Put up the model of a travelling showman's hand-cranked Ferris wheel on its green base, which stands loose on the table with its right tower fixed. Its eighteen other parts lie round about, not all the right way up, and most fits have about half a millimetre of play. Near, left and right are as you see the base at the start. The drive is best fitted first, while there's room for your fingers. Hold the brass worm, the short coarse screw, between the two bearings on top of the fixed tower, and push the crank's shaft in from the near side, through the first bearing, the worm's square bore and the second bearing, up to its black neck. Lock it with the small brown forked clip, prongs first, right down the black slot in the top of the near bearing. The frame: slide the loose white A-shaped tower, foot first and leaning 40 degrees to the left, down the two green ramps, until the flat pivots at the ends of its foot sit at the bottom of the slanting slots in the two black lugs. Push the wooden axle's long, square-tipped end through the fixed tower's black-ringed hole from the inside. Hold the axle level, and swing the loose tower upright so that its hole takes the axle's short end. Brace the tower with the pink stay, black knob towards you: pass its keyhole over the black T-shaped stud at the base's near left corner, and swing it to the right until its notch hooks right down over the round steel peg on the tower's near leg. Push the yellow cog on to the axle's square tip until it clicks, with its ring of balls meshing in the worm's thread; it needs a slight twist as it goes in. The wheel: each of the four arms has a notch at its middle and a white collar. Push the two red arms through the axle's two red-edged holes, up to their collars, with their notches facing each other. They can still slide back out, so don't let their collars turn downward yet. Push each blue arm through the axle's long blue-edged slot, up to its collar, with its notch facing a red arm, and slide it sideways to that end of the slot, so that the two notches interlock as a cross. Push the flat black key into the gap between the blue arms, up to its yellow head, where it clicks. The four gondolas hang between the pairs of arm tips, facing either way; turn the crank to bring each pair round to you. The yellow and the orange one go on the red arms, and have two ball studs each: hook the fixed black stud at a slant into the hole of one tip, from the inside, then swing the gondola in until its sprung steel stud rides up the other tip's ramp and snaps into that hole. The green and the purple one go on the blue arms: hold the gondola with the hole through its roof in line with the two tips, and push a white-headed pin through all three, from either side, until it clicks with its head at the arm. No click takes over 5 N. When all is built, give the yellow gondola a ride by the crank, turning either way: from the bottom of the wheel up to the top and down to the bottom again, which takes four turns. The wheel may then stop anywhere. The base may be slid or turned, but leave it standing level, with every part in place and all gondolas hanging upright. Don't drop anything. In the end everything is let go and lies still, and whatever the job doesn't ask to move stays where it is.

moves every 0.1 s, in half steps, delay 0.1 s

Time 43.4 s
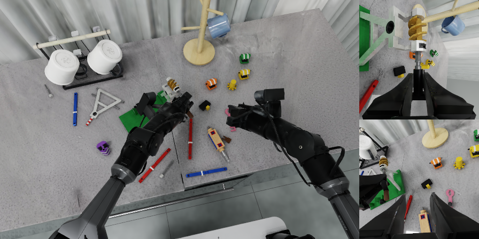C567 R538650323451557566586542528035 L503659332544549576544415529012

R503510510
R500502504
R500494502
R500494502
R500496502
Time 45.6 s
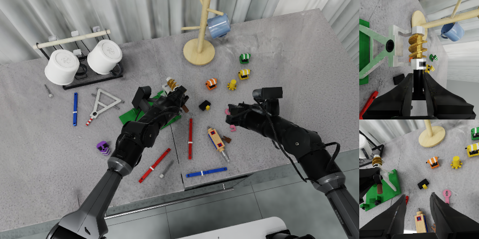C567 R538652325453559566587540527035 L499659337544548576544415528012

L493498509
L493498509
L491498509
L491498509
L493498509
L491498509
L493498509
L493498509
L493498509
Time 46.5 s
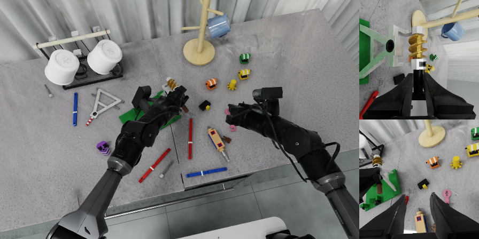C567 R538652325453559566587540527035 L499659337544548576544415529012

L500500500500500500490
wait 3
R503502494491510509500 L500500500500500500516
R505504489481520516500 L500500500500500500516
R507508485474528523500 L490490481500500500512
R506506481472530525500 L486486457
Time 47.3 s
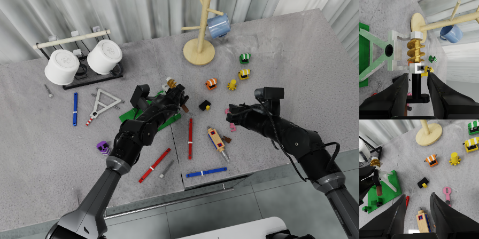C567 R539653325454560565587546518035 L498657338543547577544415528026

R506504479474530525500 L478478436498504504500
R506502479474530525500 L471472428499502506500
R506504481476530522500 L463474427500502516500
R506506483478528520500 L459480426499504526500
R505502487483522516500 L464496437497504526500
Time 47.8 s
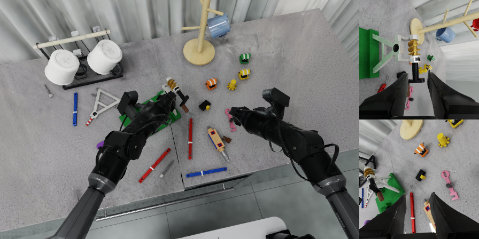C567 R541655321458566562579561488035 L491649328541547578548416524027

R505502487483522516500 L460510436495504531500
R505504485481522516500 L453518432493502535500
R503500488485518513500 L462524443493502531500
R503502488483520516500 L458528444493502535500
R505504487482524518500 L454534438494502541500
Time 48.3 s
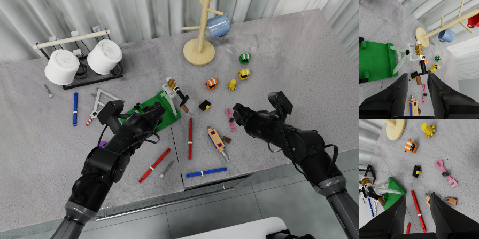C567 R541657319460570559567566467035 L481642317533550580565426519027

R505502491487518513500 L465540453491502533500
R505504491483520514500 L462546456493500535500
R507508489481524516500 L457552450494502541500
R509514487476530520500 L446564445495502549500
R511518487474532521500 L444570445495502551500
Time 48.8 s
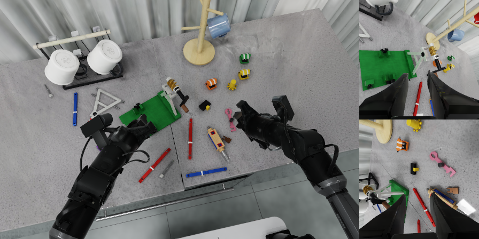C567 R541659317461573556552568448035 L470642308521552583580442516027

R511522487472530521500 L464564463492500537500
R511526487470530521500 L482554482490500523500
R509528487470532521500 L497546492489500513500
R507532487468532523500 L499546494487500511500
R505534487468532523500 L501546494487500509500
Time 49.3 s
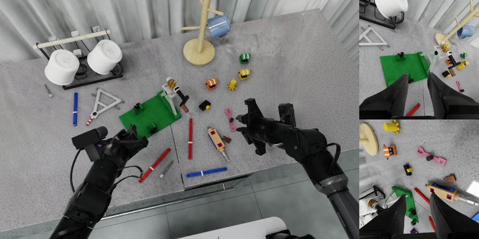C567 R543661315461576552527563428035 L464644302514553584587454515027

R507538485468532523500 L501546494487500509500
R504540483466530523500 L500542496489500509500
R504542482466530523500 L498534498491500507500
R504544482464530524500 L498524500492500505500
R504544480464530524500 L498514500
